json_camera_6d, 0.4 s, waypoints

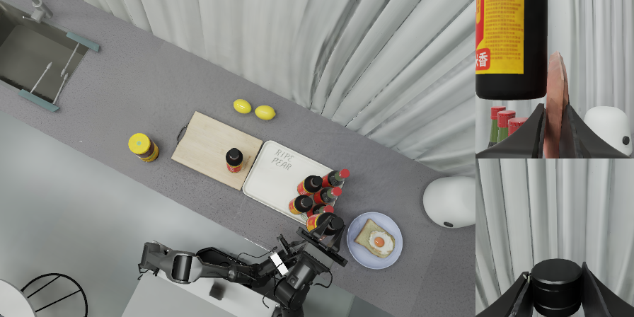R 254 172 888, 59 -80 13, 81 58 -11, 30. L 235 278 1115, 77 -59 -23, 58 81 -11, 10. Camera 1418, 0 -21 -98
{"right": {"position": [0.254, 0.172, 0.888], "rotation": [-0.014, -0.174, -0.985, 0.808, 0.578, -0.113], "gripper": 0.030}, "left": {"position": [0.235, 0.278, 1.115], "rotation": [-0.255, 0.049, -0.966, 0.579, 0.808, -0.112], "gripper": 0.010}}

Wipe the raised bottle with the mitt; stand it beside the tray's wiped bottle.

{"right": {"position": [0.259, 0.176, 0.895], "rotation": [-0.021, -0.178, -0.984, 0.795, 0.594, -0.125], "gripper": 0.000}, "left": {"position": [0.221, 0.251, 1.055], "rotation": [-0.402, 0.040, -0.915, 0.530, 0.825, -0.197], "gripper": 0.000}}
